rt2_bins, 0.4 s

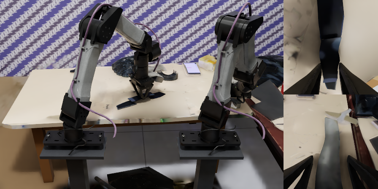R 307 -381 23, 72 9 -69, 11 -99 -2, 67. L 294 2 28, 2 -1 -100, -85 -53 -1, 34. Camera -800 3 677, 86 0 -51, 0 -100 0

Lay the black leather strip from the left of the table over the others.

0 128 128 125 128 128 128 61 128 128 126 128 128 128 173
